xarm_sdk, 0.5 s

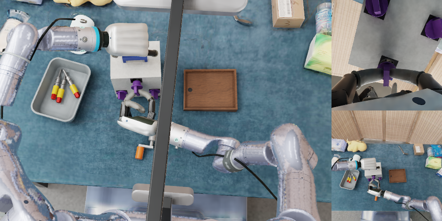R 393 107 141, 99 13 -2, -13 93 -34, 7, tips 4 104 104, -9 115 135, -17 88 82, -34 80 76, -54 84 76. L 471 121 216, 14 2 -99, 14 -99 -1, 85, tips -7 80 140, 5 154 147, 12 80 78, 30 77 73, 48 81 67. Camera 2 -10 1221, 30 3 -95, 9 -100 0
right.set_servo_cartesian([392.6, 106.8, 141.2, -93.1, 69.9, -85.3])
right.set_gripper_position(62)
right.move_thumb(3.7, 103.8, 103.6)
right.move_index(-8.9, 115.0, 134.5)
right.move_middle(-16.5, 87.8, 82.0)
right.move_ring(-33.8, 79.6, 75.5)
right.move_little(-53.7, 84.2, 75.6)
left.set_servo_cartesian([470.7, 121.4, 215.7, -179.7, -8.2, 7.8])
left.set_gripper_position(764)
left.move_thumb(-7.3, 79.8, 139.9)
left.move_index(4.5, 154.2, 147.2)
left.move_middle(12.3, 80.4, 77.7)
left.move_ring(30.5, 76.8, 72.7)
left.move_little(47.7, 81.3, 66.6)

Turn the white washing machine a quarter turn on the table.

right.set_servo_cartesian([392.7, 107.1, 141.5, -92.9, 69.9, -85.0])
right.set_gripper_position(0)
right.move_thumb(3.6, 103.7, 104.1)
right.move_index(-8.8, 114.3, 134.2)
left.set_servo_cartesian([471.3, 119.1, 198.4, -179.8, -8.8, 8.2])
left.set_gripper_position(823)
left.move_thumb(-7.3, 79.9, 139.8)
left.move_index(4.6, 154.0, 147.2)
left.move_middle(12.3, 80.4, 77.6)
